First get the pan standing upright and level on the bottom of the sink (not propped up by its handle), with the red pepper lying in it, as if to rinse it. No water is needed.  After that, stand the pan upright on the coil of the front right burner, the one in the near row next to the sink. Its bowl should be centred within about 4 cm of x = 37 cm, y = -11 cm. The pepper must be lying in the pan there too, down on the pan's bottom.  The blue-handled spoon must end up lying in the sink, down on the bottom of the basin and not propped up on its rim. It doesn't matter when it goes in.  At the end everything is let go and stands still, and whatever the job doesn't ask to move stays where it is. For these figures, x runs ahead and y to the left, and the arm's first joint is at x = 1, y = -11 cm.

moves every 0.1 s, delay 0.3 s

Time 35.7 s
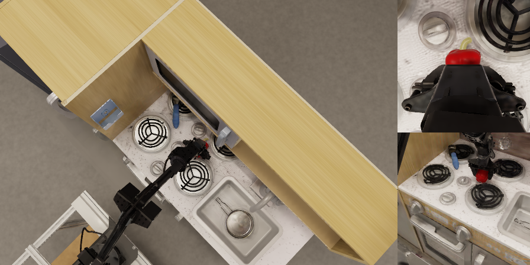C579 R502802291515596524417499556042

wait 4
R499486498
R498473495
R503469487500504500490
R507469478500509499490
R512482470500513499490
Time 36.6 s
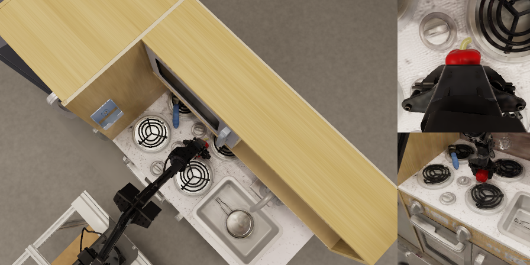C579 R502801291515596525416499555042

R517493463500516500490
R520497460499517500490
R522498459499517499490
R521497460499517498490
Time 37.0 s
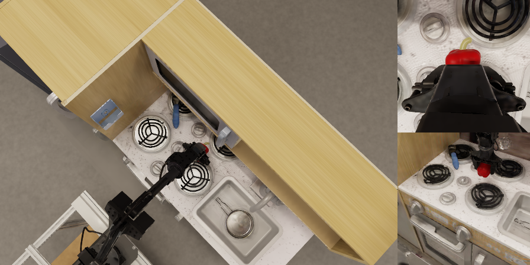C579 R502793285517596524423497564042

R521498459499517499490
R520498459499516499490
R521497459500517499490
R520498459499517499490
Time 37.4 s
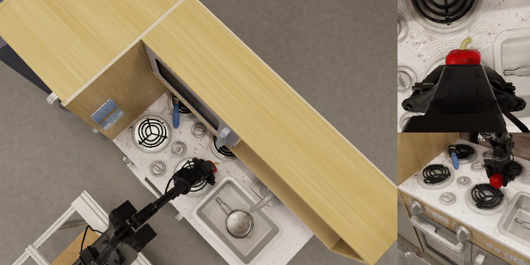C579 R509793271521596518440498580042

R520499459499517499490
R514498472499510499490
R513498471499511499490
R515499466499514499490
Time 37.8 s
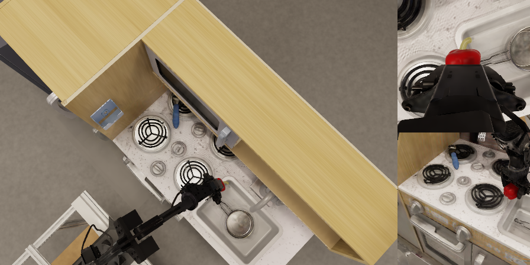C579 R516793257524596513460497591042

R511499474499509499490
R514500470499511499490
R516502466499514500490
R512502475499509500490
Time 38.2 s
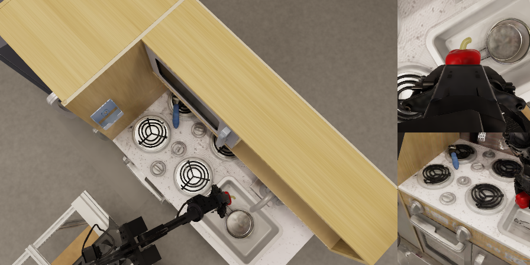C579 R521793248526596509475498597042

R513508473498509500490
R516514473498511500490
R511512480499508500490
R511514483499506500490
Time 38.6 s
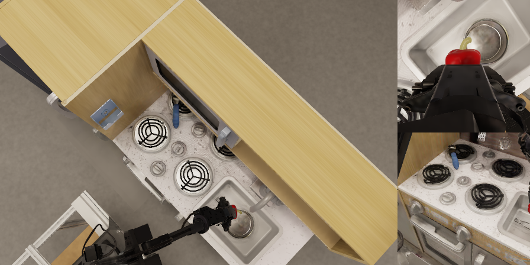C579 R526794238528596506489497599042

R511516487499505500490
R510517488499504500490
R507514489498503500490
R507511491
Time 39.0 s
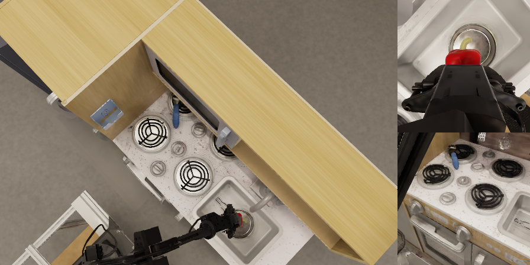C579 R531799233528596503499498600042

R506509493
R505508494499501500490
R505507494
R505506494
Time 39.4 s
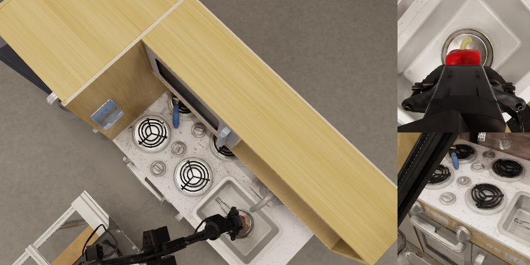C579 R534804231528596501503498600042

R504507494499501500490
R504506494
R503503495
R502501496
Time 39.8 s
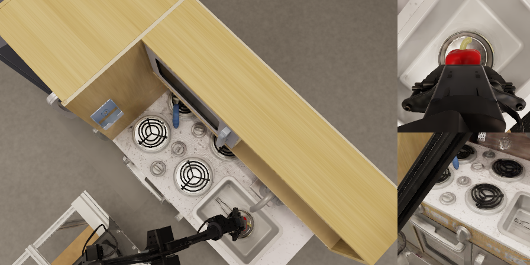C579 R535807230528596500504498600042

R502499496
R501499496
R501499496
R501500496
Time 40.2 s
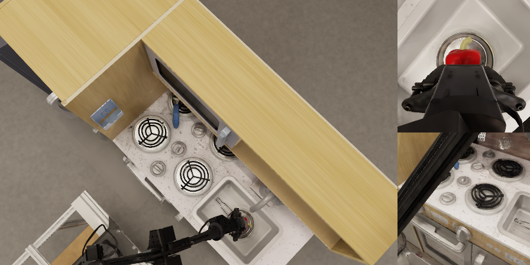C579 R536808230528596500505498600042

R501500497
R501499498
hold
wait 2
R500509500
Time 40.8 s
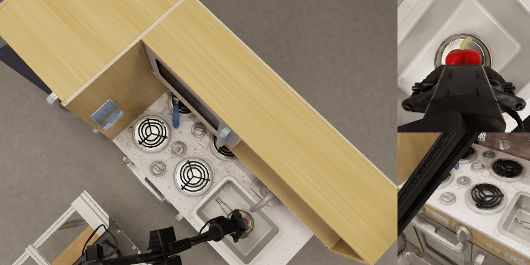C579 R536808229528596500504499600042

R501515501
R500517500
R499516500
R500513500
R500510500
R500509500
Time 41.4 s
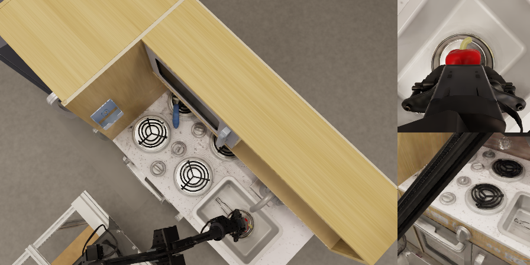C579 R537812229528596500505499600042

R500508500
R500509500
R500507500
R500505500500501500514
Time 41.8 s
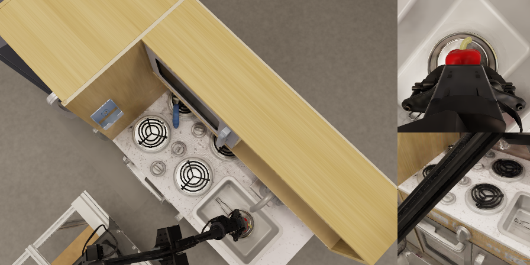C579 R537816229528596499504499600042

R500502500500501500510
R500500500500500500509
hold
hold
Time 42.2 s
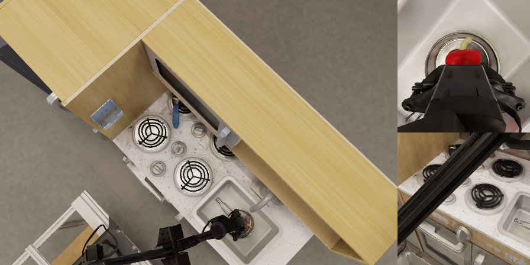C579 R537818228528596499505499600045

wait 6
R497486500
R494472500
R491467505501506500500
R491466510501512499500
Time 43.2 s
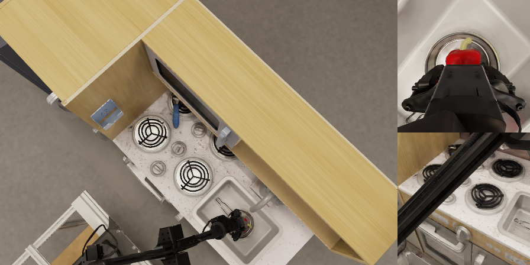C579 R537818228528596499505499600050

R489479513500515501500
R488490517500516501500
R488498519500516502495
R488501518500517502495
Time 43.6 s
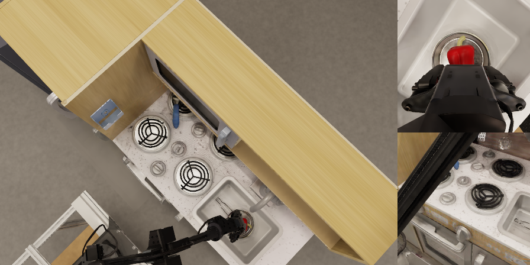C579 R535808228529596497520497598050

R490501517500516502495
R490502515500512502500
R493501512500510501500
R495502507499505502500
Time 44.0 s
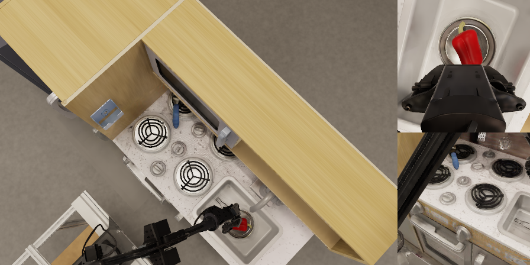C579 R531807233525596491546497589046

R496503506499504502500
R495503507500507501500
R494503508500509501500
R493504509499508502500
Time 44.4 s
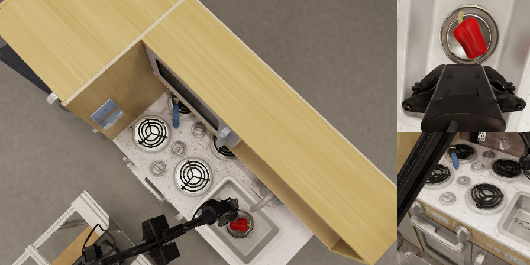C579 R529807237523597488557496582044

R495503507499505502500
R496502504
R497501502
R498500501
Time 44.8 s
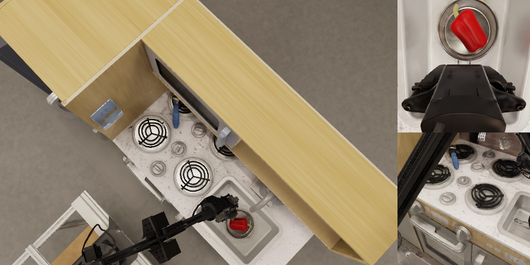C579 R528808239521597486567496574044

R498500501
R498500501
R498500501
hold
hold
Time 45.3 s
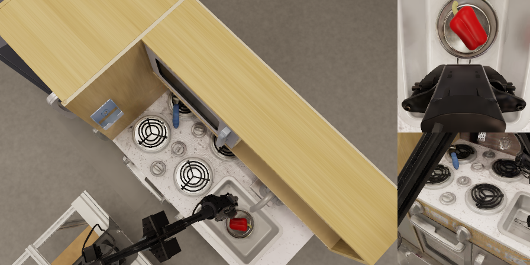C579 R528808239520597486567497574044

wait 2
R499509503500505500500
R498519504500510500500
R498525502500506501500
R500527499
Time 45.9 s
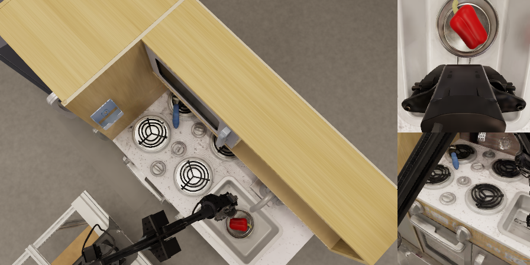C579 R527808239520597485569497573044

R502522496
R503517496
R502510497500500500460
R502504498500500499460
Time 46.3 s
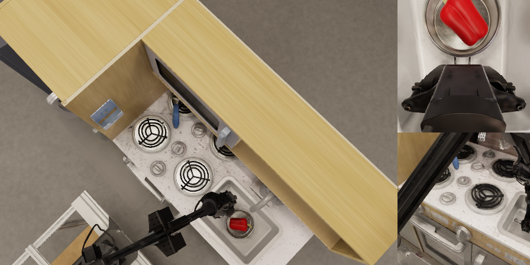C579 R526817240516597483574500568044

R502501499500500499470
R502500500500500499479
R502500499500500499479
R502500499500499499479
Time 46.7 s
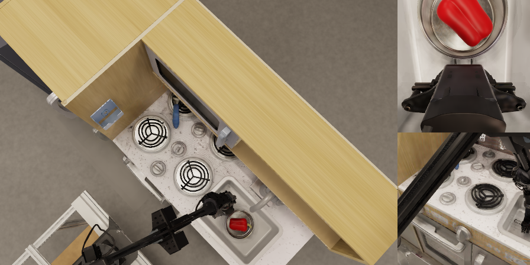C579 R526820240516597483574500568022

R500488499
R499476500
R498475500
R500477502
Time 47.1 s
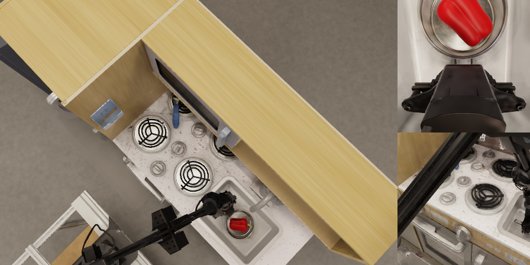C579 R526820240516597482573500568022

R500486501
R499494501
R499497501
R499498500
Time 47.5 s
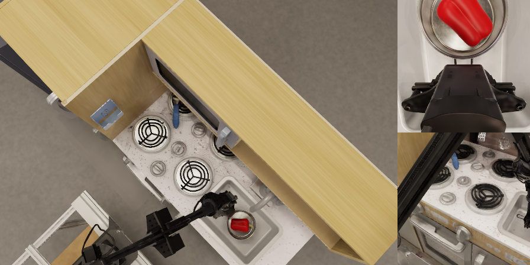C579 R527813240519597483573498568022

R499498500
R499498500
R499498500
R500498500
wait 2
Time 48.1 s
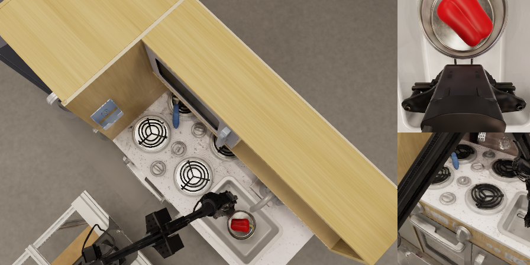C579 R527812240519597483573498568022

hold
R499485501
R498471502500498500490
R497460505501495499490
R494456508502494499490
R485465513502491499490
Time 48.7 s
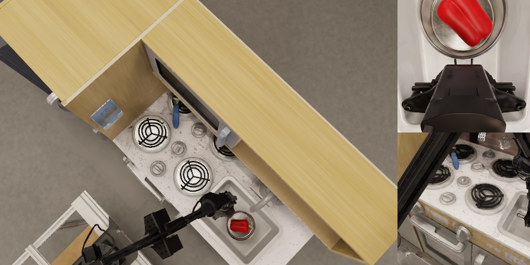C579 R526809239517597482572500569022

R477475519502486499490
R470487523501483499490
R468494525501483499490
R467498525501481499490
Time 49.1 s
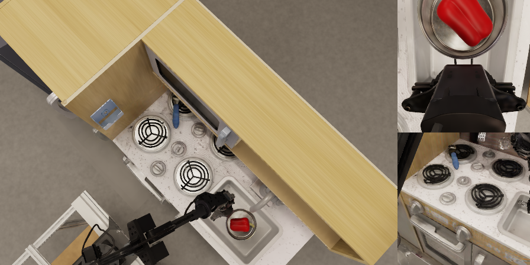C579 R522795241519597484565500576022

R466500525501481499490
R479500517501488499490
R480500517501487499490
R474500519501484499490
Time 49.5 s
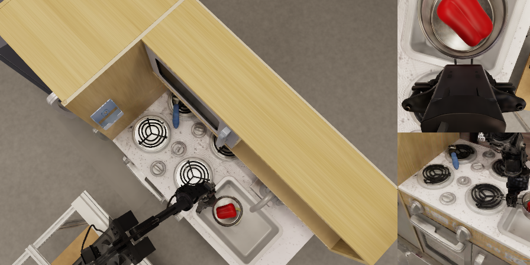C579 R509793249520597489548500588022

R481499513500488499490
R478499518501486499490
R474500520501483499490
R481500514500488499490
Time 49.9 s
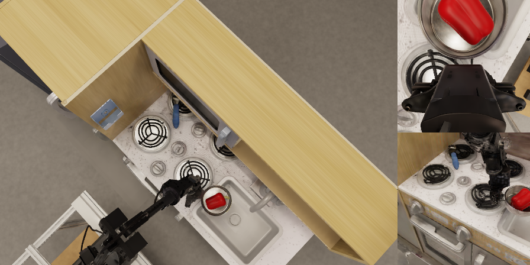C579 R500794254521597493533500594022

R480500516500487499490
R479500516501487499490
R480501514501488499490
R483504514501489499490
